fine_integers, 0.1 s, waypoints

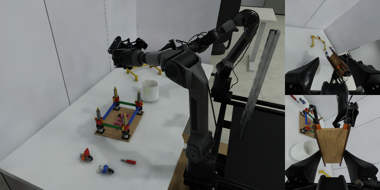R 285 -114 211, 69 70 -16, 41 -19 89, 66. L 363 10 269, 13 -95 -28, -48 -31 82, 85. Camera -31 842 643, 34 -77 -55, -91 -41 0
28492,-11422,21082,12843,18403,18773,6576,36264,1010,26948,18457,-3835,4768,8481

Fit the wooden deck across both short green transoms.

30094,-11397,21698,13351,17566,20042,5588,35037,-1051,26399,18168,-1018,2995,8562
